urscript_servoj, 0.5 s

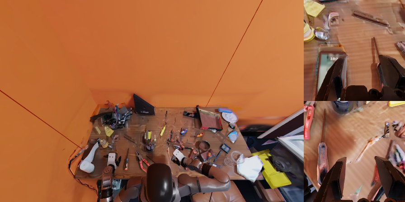R joints -61 -106 80 -51 82 17 -5, 196 -113 115, 42 51 -75, 77 -63 1, 41. L joints 36 46 51 -34 -52 51 -22, 189 317 105, 78 -6 -63, -8 -100 0, 46. Camera -65 17 1072, 65 4 -76, 3 -100 -3
servoj([-1.0693, -1.8490, 1.3892, -0.8967, 1.4304, 0.2963, -0.0802]) # right
rq_move(127) # right
servoj([0.6213, 0.7946, 0.8922, -0.5937, -0.9151, 0.8865, -0.3828]) # left
rq_move(112) # left

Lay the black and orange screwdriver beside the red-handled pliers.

servoj([-1.0675, -1.8529, 1.3914, -0.8856, 1.4306, 0.2964, -0.0731]) # right
rq_move(124) # right
rq_move(111) # left
